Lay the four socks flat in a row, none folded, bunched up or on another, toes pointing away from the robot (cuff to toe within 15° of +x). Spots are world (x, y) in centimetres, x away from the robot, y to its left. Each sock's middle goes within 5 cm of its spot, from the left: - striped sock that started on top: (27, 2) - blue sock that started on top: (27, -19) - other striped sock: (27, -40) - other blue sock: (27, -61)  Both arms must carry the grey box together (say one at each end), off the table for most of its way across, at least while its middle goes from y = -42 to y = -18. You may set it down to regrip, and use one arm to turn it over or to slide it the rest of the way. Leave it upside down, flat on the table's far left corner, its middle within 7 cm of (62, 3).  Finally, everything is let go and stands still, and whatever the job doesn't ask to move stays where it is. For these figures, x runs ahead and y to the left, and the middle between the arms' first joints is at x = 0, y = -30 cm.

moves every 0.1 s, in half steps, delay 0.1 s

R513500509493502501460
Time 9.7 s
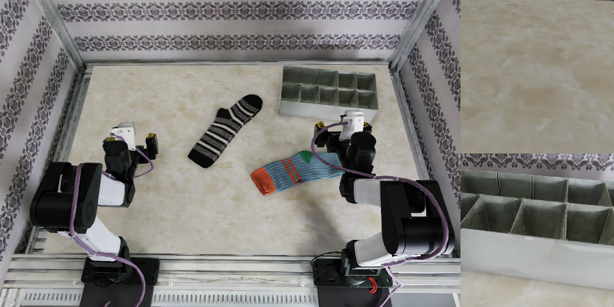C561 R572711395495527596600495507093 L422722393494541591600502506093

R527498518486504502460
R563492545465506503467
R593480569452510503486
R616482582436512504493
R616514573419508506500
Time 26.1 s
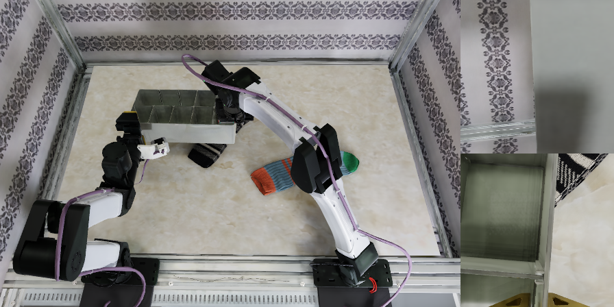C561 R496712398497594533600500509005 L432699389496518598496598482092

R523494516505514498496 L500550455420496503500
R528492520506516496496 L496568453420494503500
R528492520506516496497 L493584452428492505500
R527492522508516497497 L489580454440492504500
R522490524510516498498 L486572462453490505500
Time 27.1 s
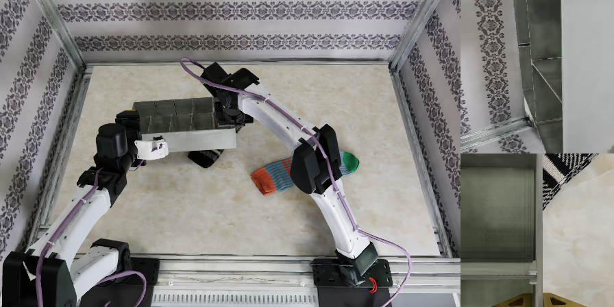C561 R496713395498596529599499510003 L435698383498550587495587450092

R506492519508508502498 L487532485482492505500
R502492514507504504498 L490528488487494505500
R497494510 L493522492489496504500
R496496504 L496514496495498502500
R495498502 L498506499
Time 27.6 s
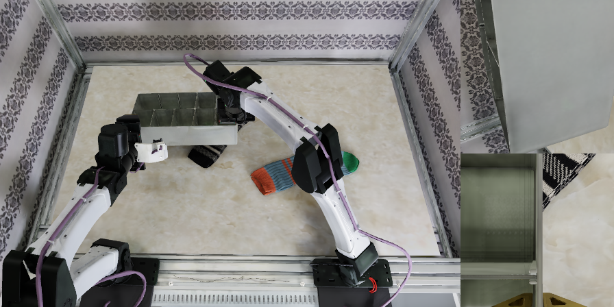C561 R498712398499594533600500505003 L433702381495556583496583444092

hold
R499502497
hold
R499504497
hold
hold
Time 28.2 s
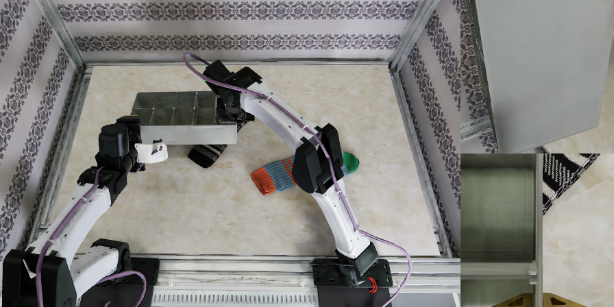C561 R498712398498594534600500505003 L433702381494557582496582443092

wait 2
L501506507
L500512513
L499524524
L499528533
L499538533
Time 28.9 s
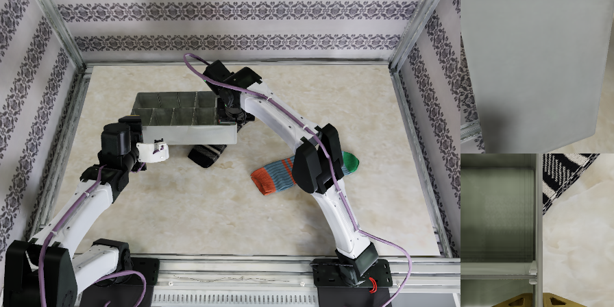C561 R498712398498594534600500505003 L433705383494558581496581441092

L497544528
L496542527
L496538531506500501500
L497524530507502499500
L496516522507502499500
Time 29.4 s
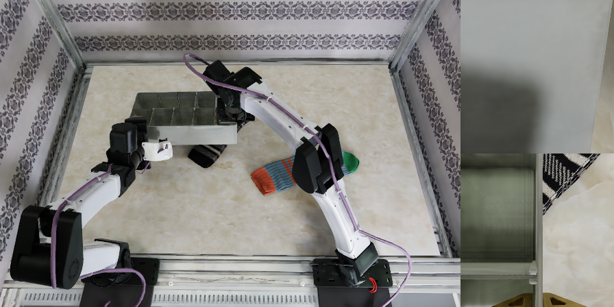C561 R498712398498594534600500506003 L434714388494559580496580440092

L496504513507502499500
L497502505506502501500
hold
L498506499
L497508496
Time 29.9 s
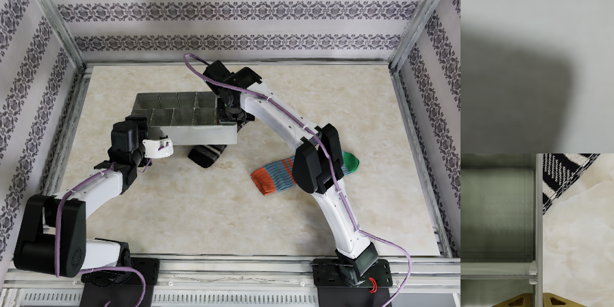C561 R498712398498594534600500506003 L433715391493557582496582443092

L497510496
L498510495
L497508496
hold
hold
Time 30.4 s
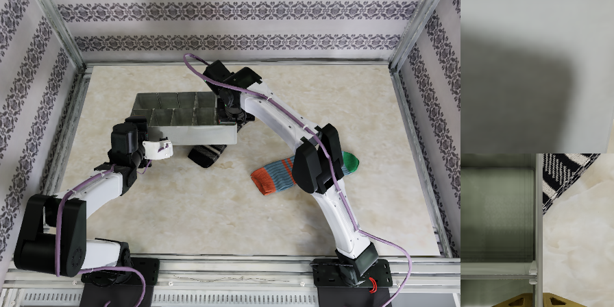C561 R498712398498594533600500506003 L433716390493557582496582443092

hold
hold
hold
hold
hold
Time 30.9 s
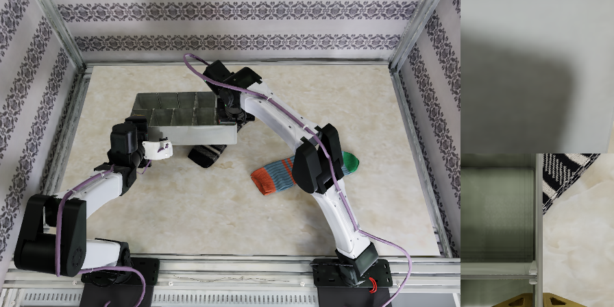C561 R498712398498594533600500506003 L433716391494556582495582443092

L501498503504500500500
L499496506510500498500
L500492513521500499500
L499486520531500500500
L500482522538500499500
L499476524542500501500
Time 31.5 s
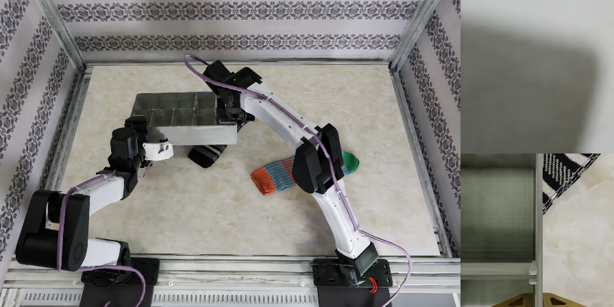C561 R498712398498594533600500506003 L433716392495548587496587452092

L499470524545498500500
L497464523545498500500
L497464519538498501500
L496462513533498501500
L496466509524496501500
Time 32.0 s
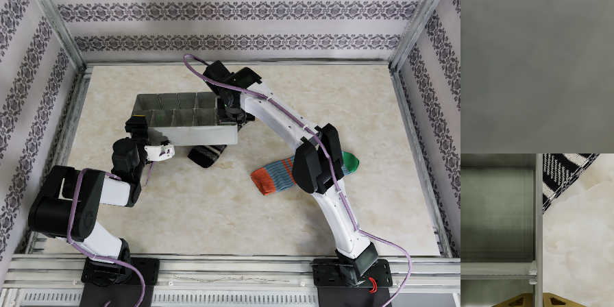C561 R498712398499594534600499507003 L434715395496529596496596471092

L496468507518496500500
L495472506513496500471
L496480504509496500471
L494488504504496500485
L495490502504496500486
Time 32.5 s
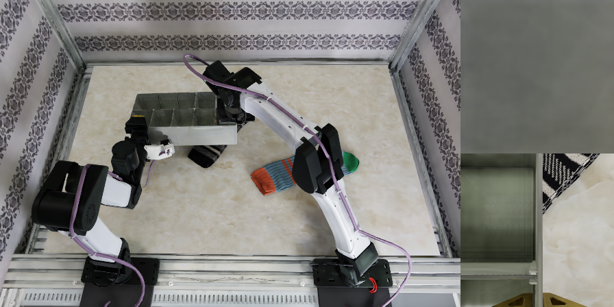C561 R498712398498594533600500506003 L434712396497522597496597478079

L496490503504496500486
L496490503
L496490503
L498490504
L499492502
L499492502
L501494503
L501494503
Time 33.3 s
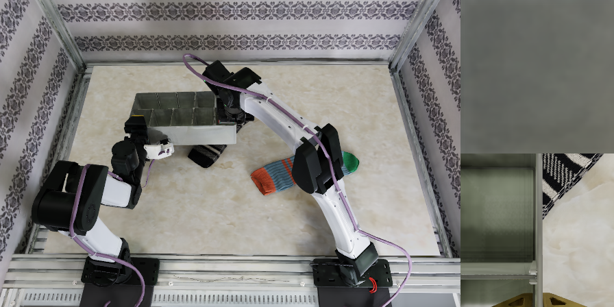C561 R497712398498594534600500506003 L433712396495521598496598479078

L501494503
L499496502
L499496502
L502496501
L502496501
L499496502
L499496502
L499496502
L502496501
R512496499 L510492503
R522492500 L521486504
R551488501498502499498 L546480507
R580486502 L573478510500504500490
R612486504498504499498 L606476515497506501490
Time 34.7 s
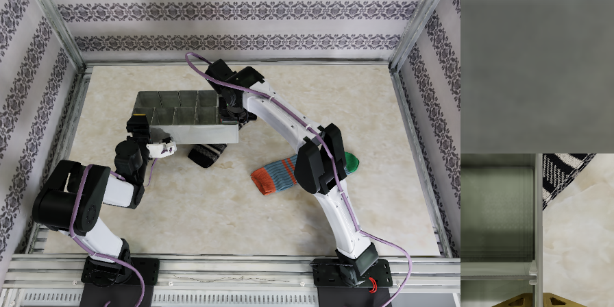C561 R501710398499594534600499505003 L437710396495519598497598481078

R629492510 L623478517496504503490
R642502515 L637486517494502504490
R648512517497498501498 L641496517491500504490
R648520517496498500498 L642506515489500504490
R647524519 L640510514489498504490
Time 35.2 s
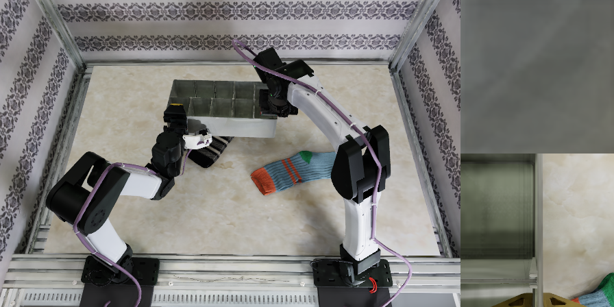C561 R529704399500594534600500500003 L465703400500516599495599484078

R645526518498496499498 L640514514489498504490
R647528519 L643516513489500504490
R648532517498496499498 L643522513489500504490
R646534517498496499498 L641524512489500504490
R640538516 L636530509489500504490
